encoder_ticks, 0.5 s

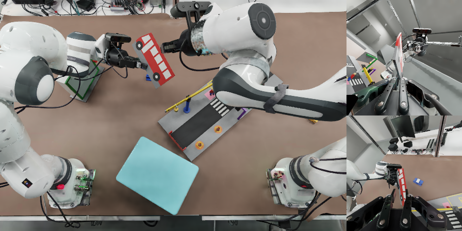R joints 36 -10 20 -120 0 154 37, 359 40 477, 39 55 -74, 45 -82 -37, 30. L joints -41 24 28 -122 -93 62 98, 376 137 349, -45 -86 24, -54 47 70, 3. Camera -80 21 1045, 34 1 -94, 0 -100 -1
2459,1929,2277,683,2052,3797,2466,30,1587,2322,2368,658,993,2753,3158,3

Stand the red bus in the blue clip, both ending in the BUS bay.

2459,1929,2277,683,2052,3797,2466,30,1606,2348,2352,687,955,2712,3181,0
